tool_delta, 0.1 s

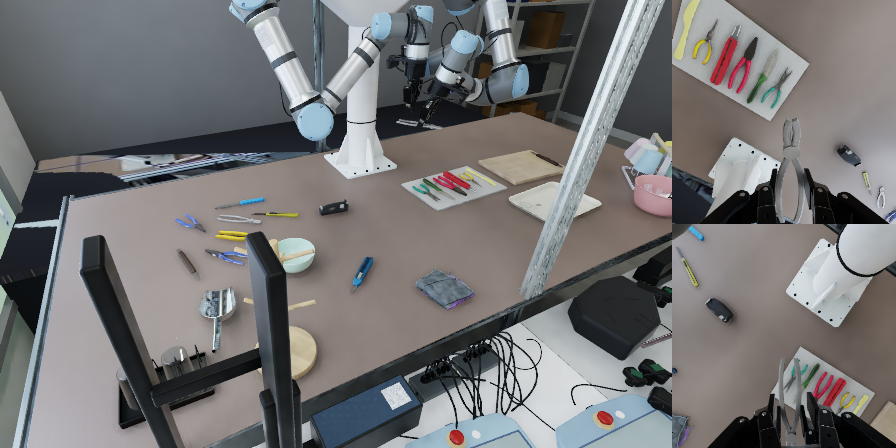R 274 432 1389, 0 100 -1, 48 1 88, 44. L 317 480 1368, -30 94 16, -48 0 -87, 35. Camera 789, 0 56 83, 100 0 0

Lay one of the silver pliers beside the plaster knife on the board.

R500501498500500500499 L500500500500500500465
